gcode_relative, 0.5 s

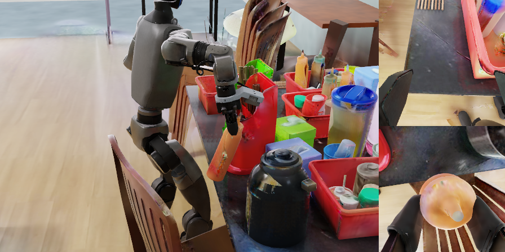R -32 -480 206, 14 -16 -98, -48 -88 7, 37. L 224 279 144, 73 -30 -61, -35 -94 5, 82. Camera -654 -1426 756, 42 80 -43, 89 -46 0

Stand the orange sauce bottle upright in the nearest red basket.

T1 G91 G1 X87.5 Y-15.6 Z100.2 A-17.2 B-20.2 C9.8 S0.0
